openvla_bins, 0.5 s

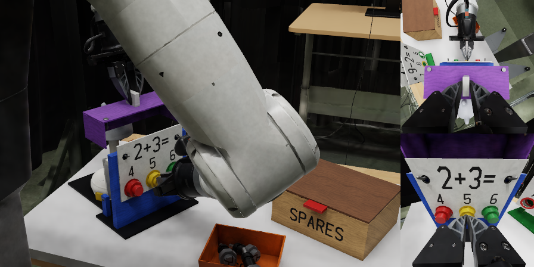R -78 100 1022, -62 10 78, 73 -28 62, 0. L -141 -76 1015, 18 96 23, -74 28 -61, 12. Camera 611, 0 -91 -42

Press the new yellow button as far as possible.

142 132 119 128 128 128 0 128 128 127 128 128 128 0
